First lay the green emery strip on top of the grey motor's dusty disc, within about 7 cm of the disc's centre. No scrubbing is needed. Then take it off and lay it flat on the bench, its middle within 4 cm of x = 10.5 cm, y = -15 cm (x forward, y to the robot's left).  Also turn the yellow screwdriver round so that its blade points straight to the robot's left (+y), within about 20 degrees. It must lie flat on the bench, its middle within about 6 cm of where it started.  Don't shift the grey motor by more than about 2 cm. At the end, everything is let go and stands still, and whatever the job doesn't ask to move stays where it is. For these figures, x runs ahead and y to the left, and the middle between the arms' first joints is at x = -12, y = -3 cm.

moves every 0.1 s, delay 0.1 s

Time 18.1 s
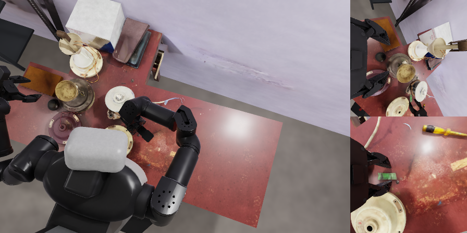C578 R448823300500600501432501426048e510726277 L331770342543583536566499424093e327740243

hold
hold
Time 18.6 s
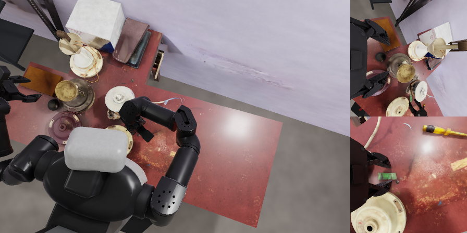C578 R448823299500600501433501426046e510726277 L331770342543583536566499424093e327740243

R504502498
R504503498
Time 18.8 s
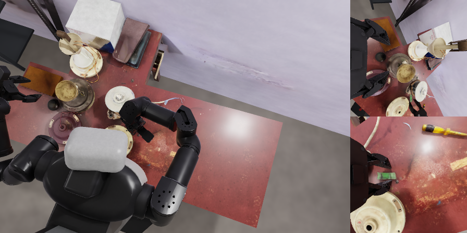C578 R448823299500600501433501426044e510726277 L331770342543583536566499424093e327740243

R504504498
R502504499
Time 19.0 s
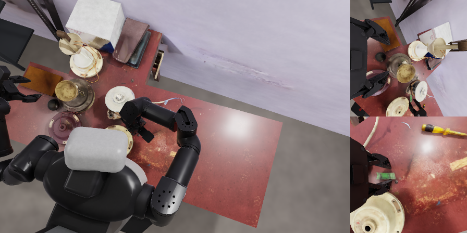C578 R449824299500600501433501426044e511727277 L331770342543583536566499424093e327740243

R502504500
R502504501
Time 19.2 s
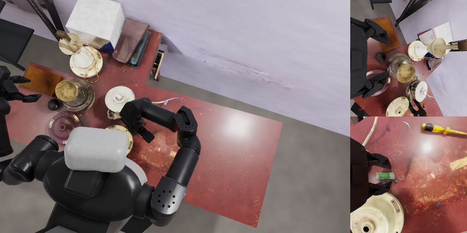C578 R449825298500600501433500426044e511727276 L331770342543583536566499424093e327740243

R502505501
R500500500
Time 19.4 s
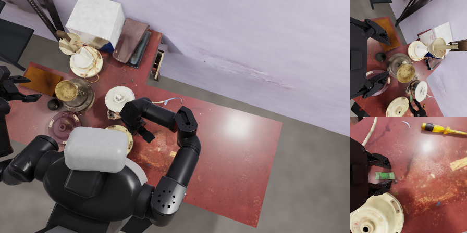C578 R449825298500600500433500426044e511727276 L331770342543583536566499424093e327740243

hold
hold
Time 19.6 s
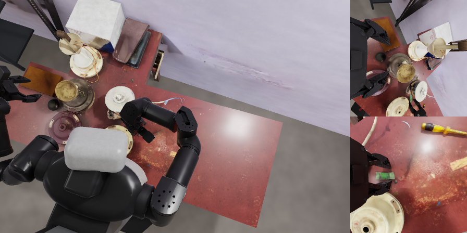C578 R449825298500600501433500426044e511727276 L331770342543583536566499424093e327740243

hold
hold
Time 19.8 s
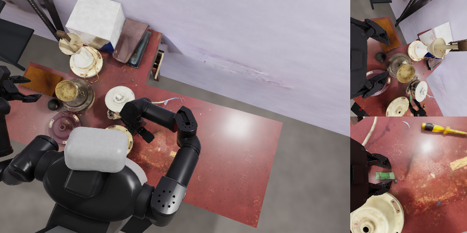C578 R449825298500600501433501426044e511727276 L331770342543583536566499424093e327740243

R500499500499499500460
R500498500499499500460
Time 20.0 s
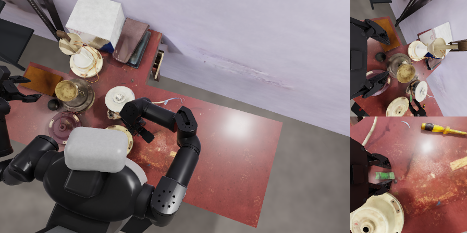C578 R449825298500600500433500426039e511727277 L331770342543583536566499424093e327740243

R502499501500500500466
R501500500500500500475
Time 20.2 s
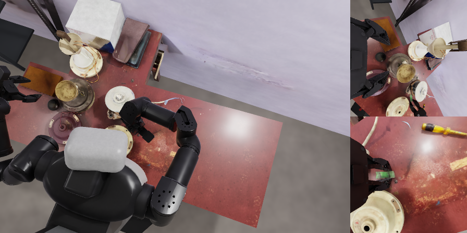C578 R448824298500600500433500426026e510727277 L331770342543583536566499424093e327740243

R501500500500500500475
R501500500500500500475
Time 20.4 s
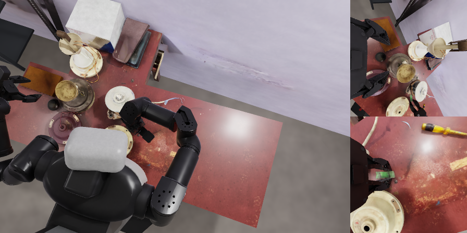C578 R449824298500600500433500426026e511727277 L331770342543583536566499424093e327740243

R504490498
R507479496
R519476490500501500490
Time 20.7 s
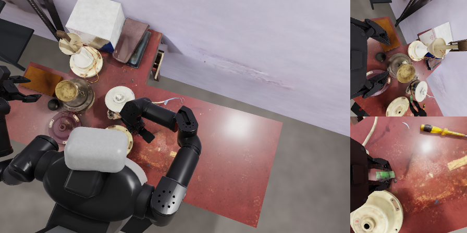C578 R450822297500600500433500426026e512726276 L331770342543583536566499424093e327740243

R531478483501502501490
R539488476500503500490
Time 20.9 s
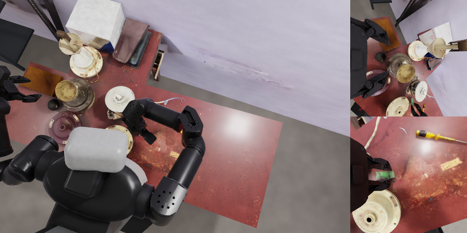C578 R454818294500600500432500426026e518724275 L331770342543583536566499424093e327740243

R539494474500504500490
R539498473500505501490
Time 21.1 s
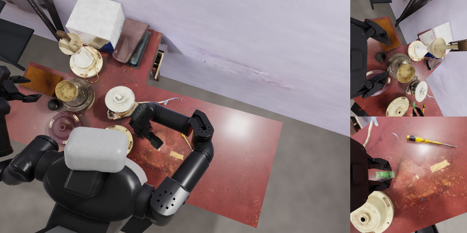C578 R462816289500600500430500428026e527724270 L331770342543583536566499424093e327740243

R540500471500505501490
R539500472500504500490
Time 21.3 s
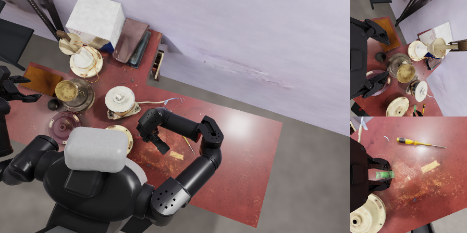C578 R471816284500600500428500431026e536723264 L331770342543583536566499424093e327740243

R538501472500504500490
R532505477
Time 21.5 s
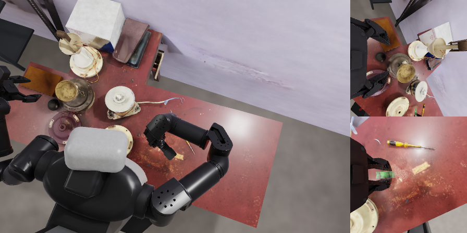C578 R479816278500600500426500433026e543723256 L331770342543583536566499424093e327740243

R526509481
R515512488
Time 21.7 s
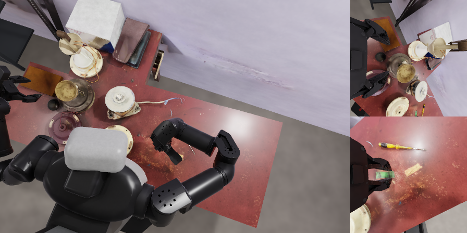C578 R485817274500600500425500434026e548722250 L331770342543583536566499424093e327740243

R509513493
R502511497
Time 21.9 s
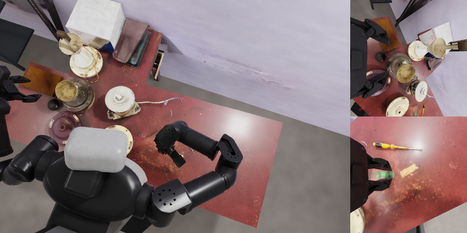C578 R488820271500600500425500434026e550723247 L331770342543583536566499424093e327740243

R502509499
R500507501
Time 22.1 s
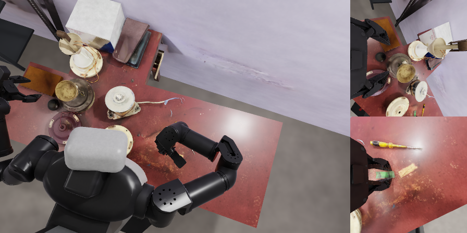C578 R489822271500600500425500434026e550724246 L331770342543583536566499424093e327740243

R499505501
R499503501
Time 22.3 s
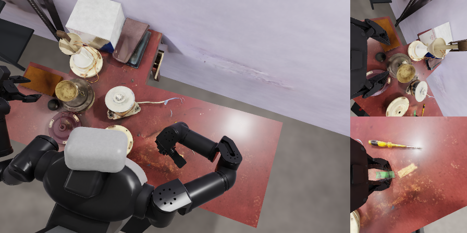C578 R489824271500600500425500434026e549724246 L331770342543583536566499424093e327740243

hold
hold
